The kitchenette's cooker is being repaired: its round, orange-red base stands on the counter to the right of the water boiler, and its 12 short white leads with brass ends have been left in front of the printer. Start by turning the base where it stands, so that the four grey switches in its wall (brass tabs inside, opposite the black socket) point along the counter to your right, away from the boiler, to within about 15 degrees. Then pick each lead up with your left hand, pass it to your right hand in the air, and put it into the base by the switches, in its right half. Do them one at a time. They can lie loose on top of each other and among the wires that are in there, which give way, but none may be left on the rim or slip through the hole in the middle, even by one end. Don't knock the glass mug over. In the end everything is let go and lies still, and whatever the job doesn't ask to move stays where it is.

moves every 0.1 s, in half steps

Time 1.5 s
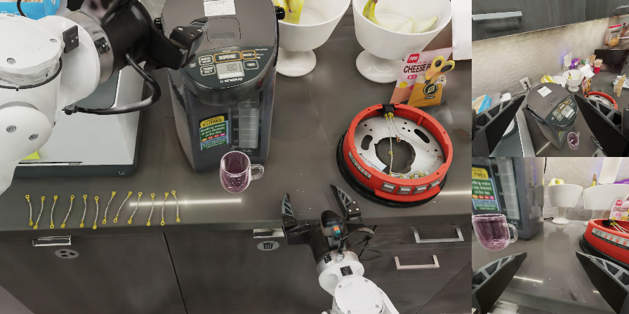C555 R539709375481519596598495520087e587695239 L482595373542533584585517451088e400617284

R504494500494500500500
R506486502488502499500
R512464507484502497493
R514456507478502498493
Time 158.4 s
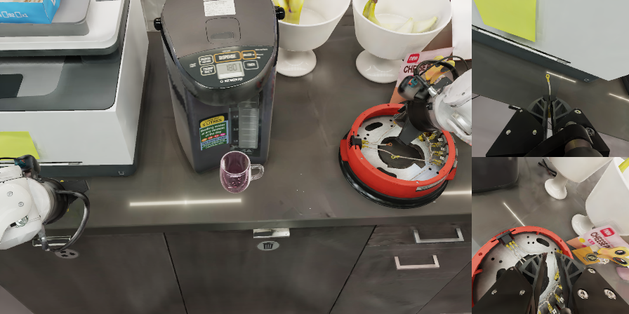C555 R584689408482580558563464569011e608609295 L421701363498584554592481533002e387635260

R458480469491510517505 L576470507505504486499
R456482469491510515505 L576470507507502484499
R458482469491510515500 L578470507507504484499
R458482471491508515500 L576472505505504484499
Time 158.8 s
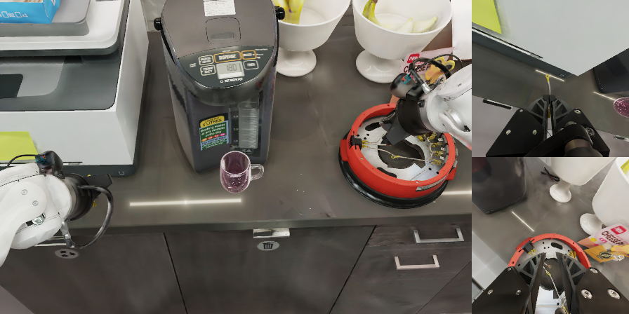C555 R576686402478581554571475566015e609608293 L433697364506582556590471532002e388635262

R464484471491510517500 L576470507507504484499
R464486473491510517500e513512489 L574470507507504484499
R464486475489510515500e513512491 L576470505507504484499
R462488473489510517500 L578470505507504484499
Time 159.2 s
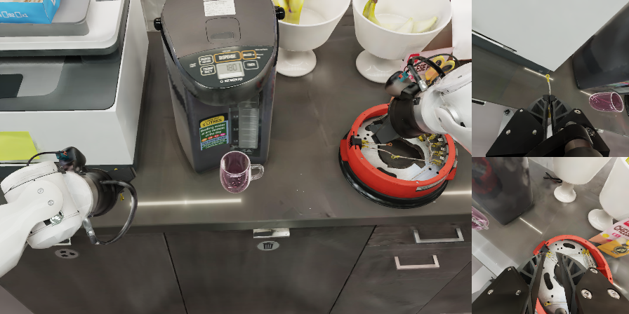C555 R568683396472583549579491561015e612610290 L449692365517579559587459529002e389636266

R462488473491508515500 L578470505505504484499
R466488474491508515505 L578470505505504484499
R464484473491510515505 L578470505507504484499
R466486474491510515500 L578470505507504484499
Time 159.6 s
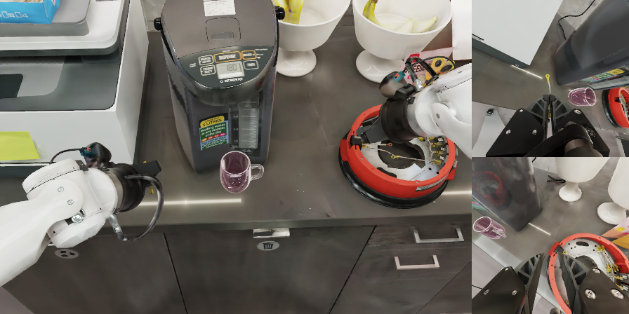C555 R562681392467583546583503556019e613610289 L462688366525575561583451526002e391637270

R464486473489510515500 L578474503505504484499
R466486474489510517500e501490492 L580476502505504482499
R466486474491510515500 L580478500507504482499
R470490474491510513500 L578480499505504484499
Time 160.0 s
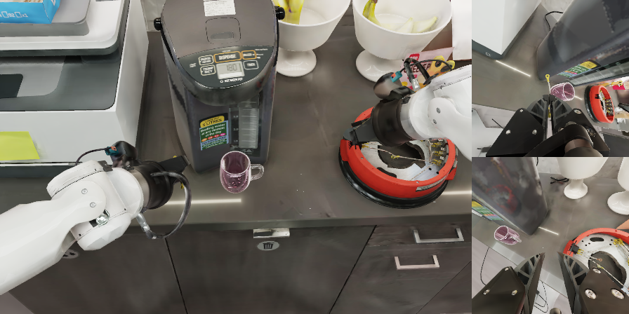C555 R554678386459581542586519547019e614609287 L478683366535568564576440523002e394638277

R466490472489508515500 L580482500505504486499
R468486474489510515500 L580482500505504486499
R464484471491510515506 L582486498505504486499
R460484467491508515506 L582488498505504486499
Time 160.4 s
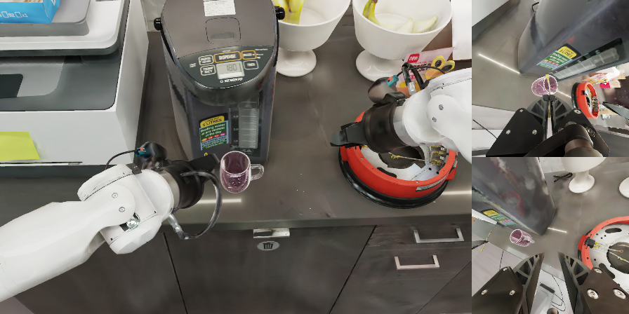C555 R547676380453580538586532539023e615609286 L493681367542563565571432520002e399641283

R458486467491508515500e501486490 L581490496505504488499
R456488471491510515500e499486492 L579490495505502488499
R458492469489510513500 L580492498505502486499
R458494469489510513500 L581492496503504486499
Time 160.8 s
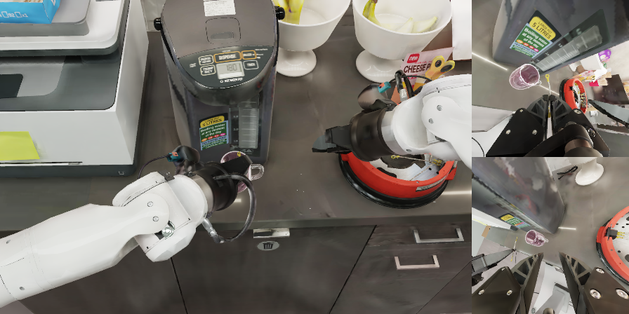C555 R538673374447576536585545529024e615607284 L508680366548557567565426517002e406644290

R463498477489510515500 L579494495503504488499
R469504482489508515500 L574492497505504488499
R477506488491508511500 L566494497503502488499
R483506489493506508500 L550496497503502492499
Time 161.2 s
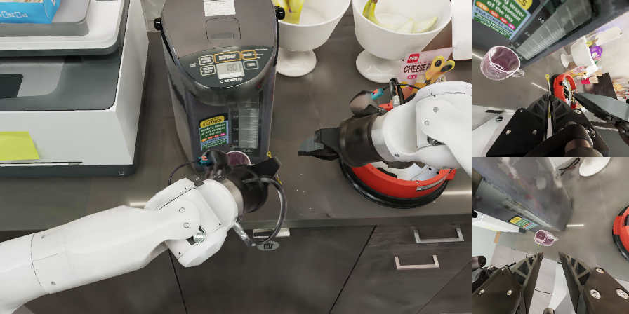C555 R532673372442573535581555521024e615607284 L521679366553552567559421514001e412648296

R482514497496504504500 L536496499502502494499
R482522503 L524496500
R482524503498500502500 L518496501
R488516505 L514496501500500498499
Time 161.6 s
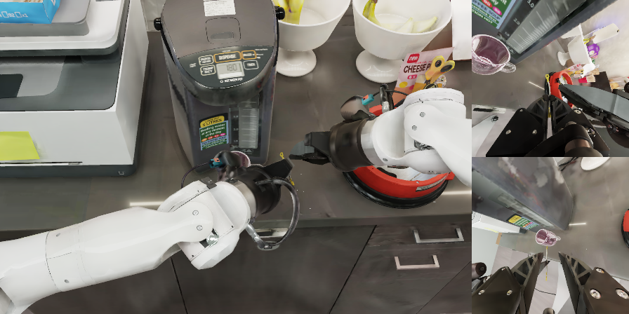C555 R529676372441573535580556519024e613607287 L526679365555550567558419513001e416649298

R490512505 L510496501
R490510505 L510496501502500496499
R490510503 L510496501
R490510503498502502500 L510498501
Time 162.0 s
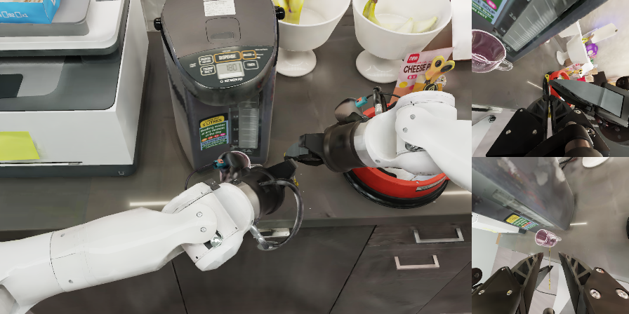C555 R526678373441573535580557518024e612608289 L528678365556549567556418513001e416649298

R492508503 L508496503
R496506502 L504496502
L502496502
L500496502
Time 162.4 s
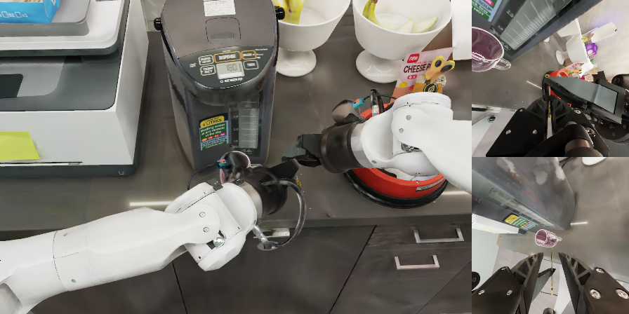C555 R526679373440573534580557517024e611608289 L529678365556549567556418513001e417650299

L500496502
L500496502
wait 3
R500502498502500500490
R500502496502500500490
R500502494500500500479
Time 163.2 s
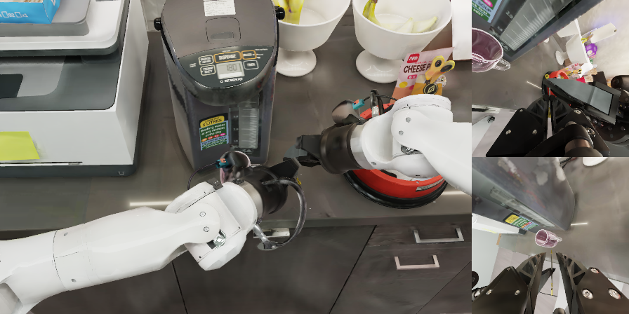C555 R526679373440572535580557518010e612608289 L529678365556549567556418513001e417649299

R500502498500500500484
R502502500500500500495
hold
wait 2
L500500500500500500514
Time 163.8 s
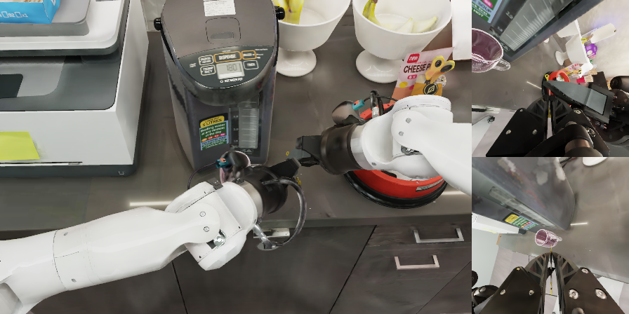C555 R526679373440572535580557518001e612608289 L529678365556549567556418513003e417649299

L500500500500500500512
R512500507502496494500 L494496494500500500509
R521500515505494490500 L491492487
R536498531511492485500 L481488481
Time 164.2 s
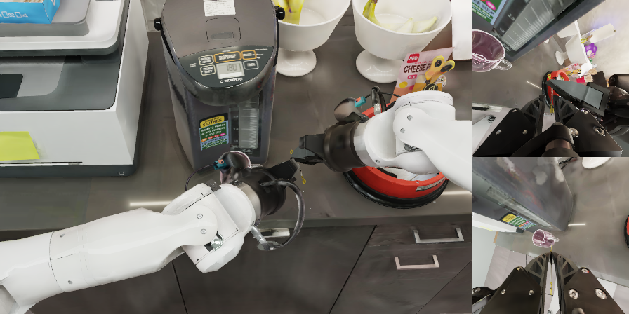C555 R529680375443574535582553523001e611608290 L528677364556549567556418513013e416649298

R548498537513488481500 L473486478
R555498544516486477500 L461488481499498508500
R559498548518486475500 L455490483499498514500
R538500531511490485500 L471492490499500508500
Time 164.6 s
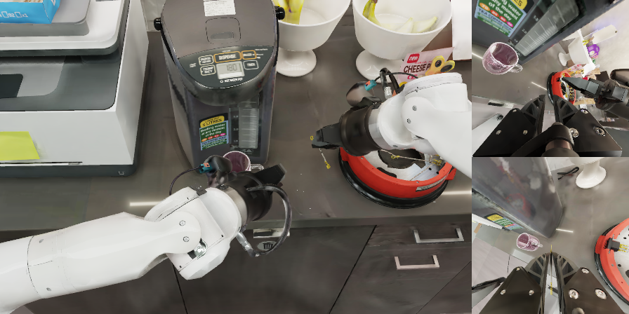C555 R539679382450578538586537536001e610607291 L521675360553552567560422514013e411646295

R540500531509490485500 L468496492500500506505
R552502538514486477500 L459498489499500508505
R540500531511492485500 L468496492502500506500
R538500529511492485500 L466496494502498506500
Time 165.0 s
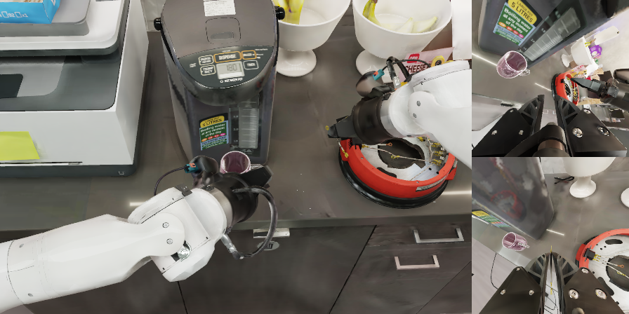C555 R547679388457581541586523546001e609606292 L515675359550554567564424514017e407644292

R552502538514486477500 L459500489499500508500
R538500531509490485500 L466500494
R540500531509492485500 L466498496500498506500
R551502540514488479500 L461500491499498508500
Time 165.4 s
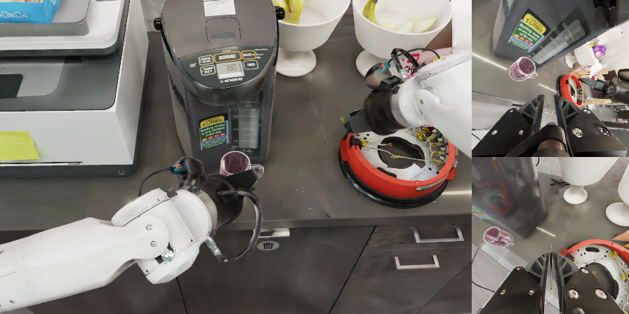C555 R556680395464582544584507555001e607606294 L508675357547557567567427514017e403642288

R542500533511492485500 L468498494500500506500
R542504531511490485500 L466500494500500506505
R552508538514486479500 L461500491499498508505
R548508531511492483500 L466500494499498508500
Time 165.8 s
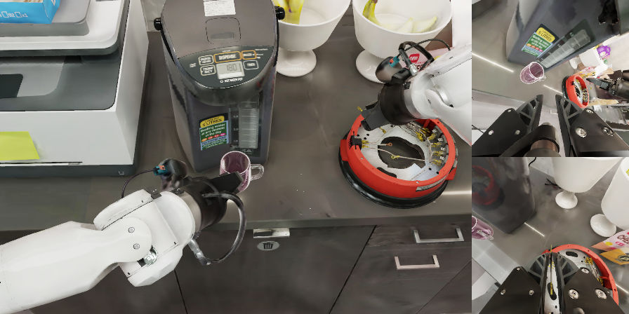C555 R565680402471582549579492561001e605605295 L501675356544560567571431515021e399640284

R548512529511490483500 L466498494501500508500
R554516534514486479500 L459498491499500510500
R542514525509492483500 L464500494499498508500
R543520523511490483500 L464498494501498508505
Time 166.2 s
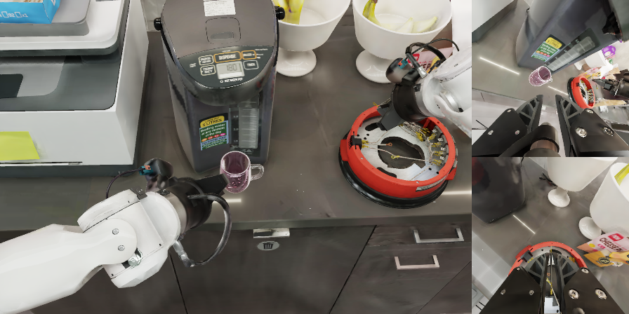C555 R574683408477581554571477566001e604606297 L494675355540562567575435515022e396638280

R550526532516484477500e503520508 L459500489499500510505
R541524519509492485500e504520506 L468500494499500508500
R535524516509492489500 L468500496499498508500
R539526523513488483500 L467500492499498508500
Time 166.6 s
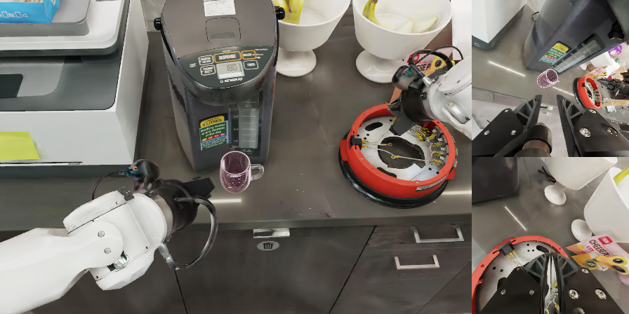C555 R582688412482579559562462569001e605609298 L487675353536565567578440516026e394636276

R545534519511490483500 L467500492499498508500
R533528516509492487500 L474500494
R529522514507494488500 L480498495500500504500
R523518510505496490500 L482498495
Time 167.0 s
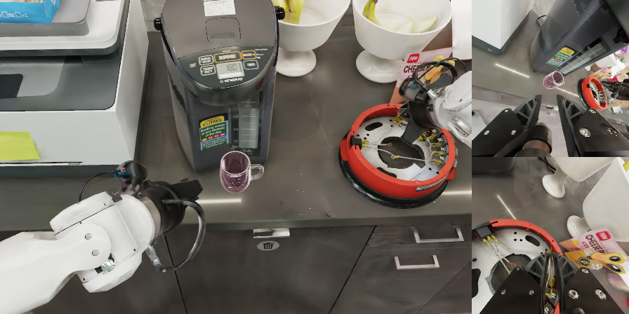C555 R589693415486577563554453570000e604612299 L482675352533566567580443517026e392635273

R519512509505498492500 L486500495500500504500
R513510509504496494500 L490500497
R511510509502496496500 L492500497
R514510507502498496500 L490500497502500502500
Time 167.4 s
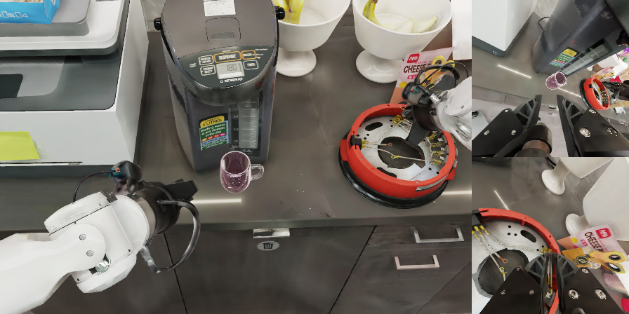C555 R592695416487576564550450570000e604613300 L480675352532567567581444517026e391635271

R512508507504498494500 L492500495
R512508507504498494500 L494500496500500502500
R508506505 L496502498
R506502502
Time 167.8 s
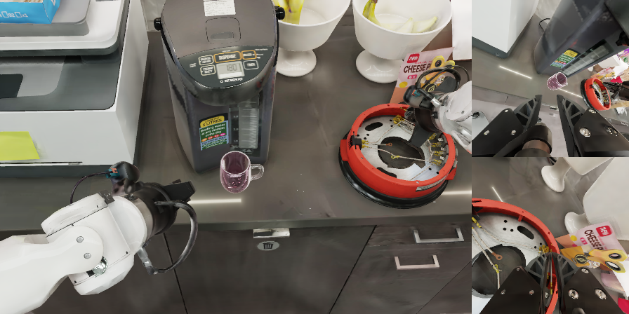C555 R594697417488575565548447570000e604614301 L479675352531567568582445517026e391635270

hold
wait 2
R502510504
R502522506
R504528504
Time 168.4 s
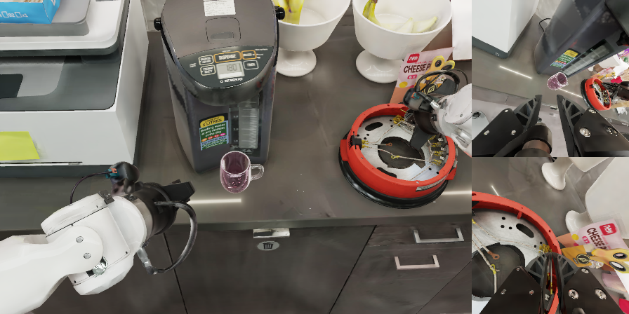C555 R594699417488575565548447570000e603615301 L479675352531567568582445517026e391635270

R502524506
R502516506
R500512504
R500506504
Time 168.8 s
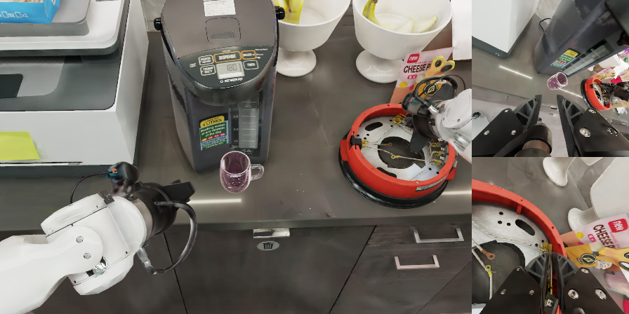C555 R595703418488575565548447570000e602618303 L479675352531567568582445517026e391635270

R498504504
R498500504500500500514
R498498502500500500510
R498498502500500500507
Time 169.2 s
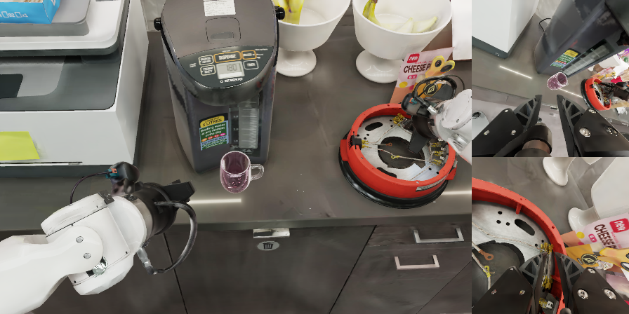C555 R595703418488575565548447570011e602618303 L479675352531567568582445517026e391635270

hold
hold
hold
R494484496
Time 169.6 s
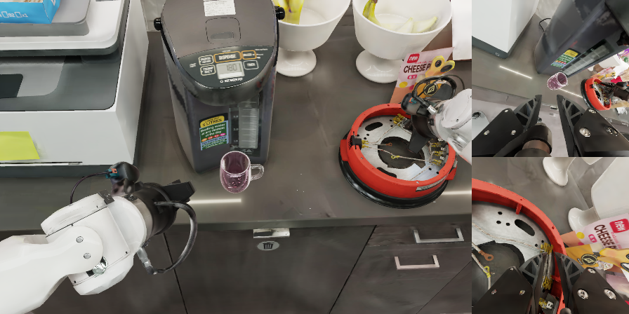C555 R595703418488575565548447570011e602617303 L479675352531567568582445517026e391635270

R491470491
R487448481
R488438473
R486428465494510506517
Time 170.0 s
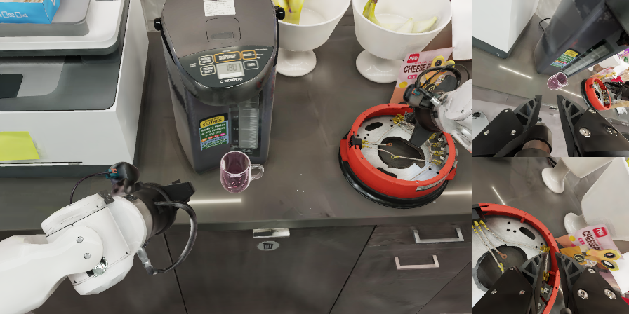C555 R593693414489576564550448569014e606611298 L479675352531567568582445517026e391635270

R487428455485518511517e525468462
R487426451483520513526e523472461
R489424451483522513517
R489428451483522513527
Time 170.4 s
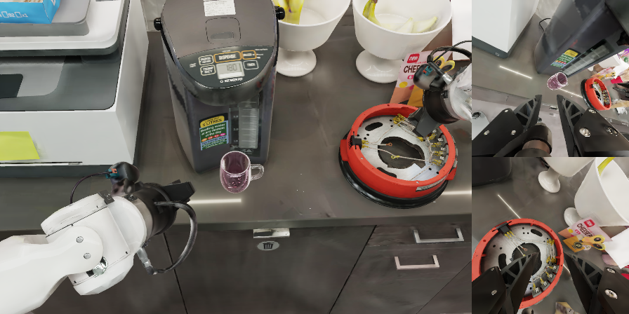C555 R592681405492582556563460567041e609606292 L479675352531567568582445517026e391635270

R491432451485522511519
R494460472491512507510
R495484492
hold
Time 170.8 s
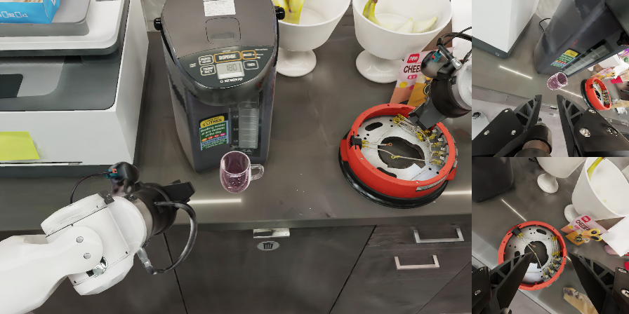C555 R590672399493586551571468563059e610602288 L479675352531567568582445517026e391635270

hold
hold
hold
hold
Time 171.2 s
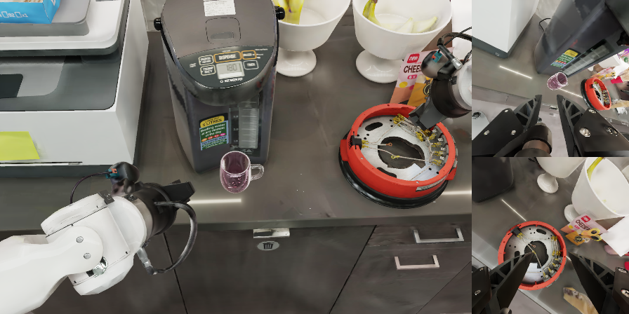C555 R591672399493586551571468563059e610602288 L479675352531567568582445517026e391635270

hold
hold
hold
hold
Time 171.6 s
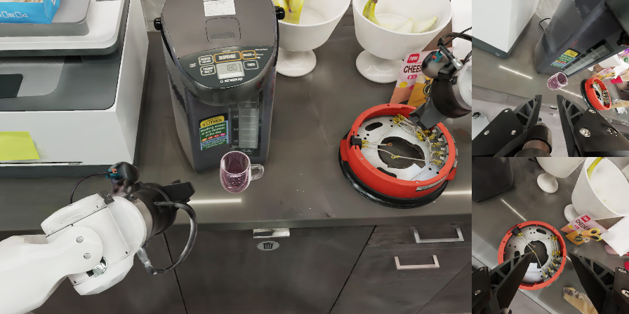C555 R591672399493586551571468563059e610602288 L479675352531567568582445517026e391635270

hold
hold
hold
hold
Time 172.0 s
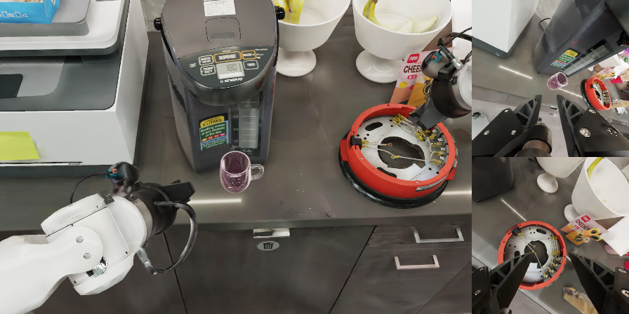C555 R591672399493586551571468563060e610602288 L479675352531567568582445517026e391635270

done
